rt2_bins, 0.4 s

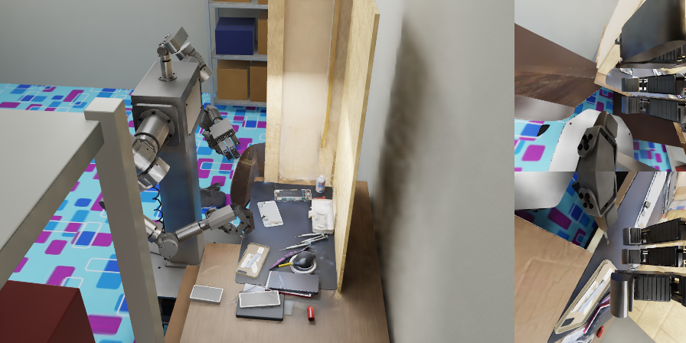R 288 -202 29, 50 5 -87, -87 9 -49, 20, tips -60 -75 129, -62 -100 125, -38 -117 124, -6 -90 63. L 181 204 111, 22 -2 -98, 71 -68 17, 21, tips -57 92 118, -57 116 114, -34 142 123, -11 105 31. Camera 494 -1623 1291, -8 82 -56, 99 10 0

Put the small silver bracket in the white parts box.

0 130 129 126 129 120 121 211 128 128 128 128 128 128 128 128 128 128 128 128 128 128 128 128 128 128 211 128 128 128 128 128 128 128 128 128 128 128 128
